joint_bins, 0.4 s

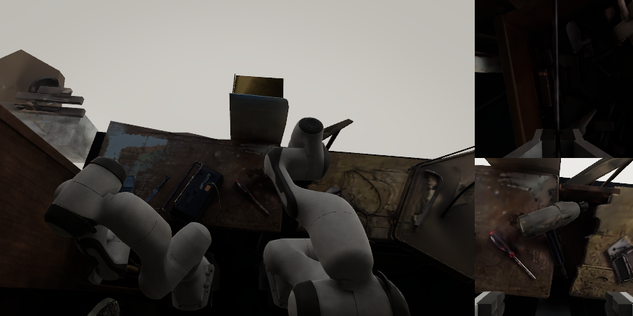R joints -1 -39 0 -160 0 121 45, 326 -206 313, 0 -1 -100, -2 -100 1, 78. L joints 48 30 22 -158 -26 183 63, 31 548 0, -21 3 -98, 94 -26 -21, 4. Camera -110 12 1247, 45 -1 -89, -1 -100 0

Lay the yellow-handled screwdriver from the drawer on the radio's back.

128 128 128 128 128 128 128 255 132 129 125 129 126 129 130 0
